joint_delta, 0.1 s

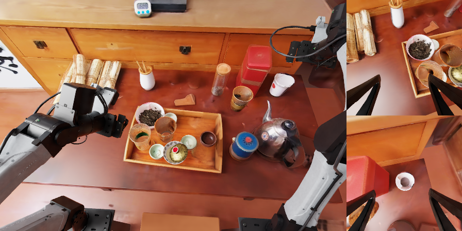R joints -13 124 130 -59 -1 -1, 537 -430 237, 60 -12 -79, -19 -98 0, 98. L joints -19 63 52 -40 -1 -1, 291 217 184, 61 -18 -77, -29 -96 0, 88. Camera -17 -1 709, 53 4 -85, 5 -100 -1

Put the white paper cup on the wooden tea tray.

R495571518530509510501 L559471466490505504501
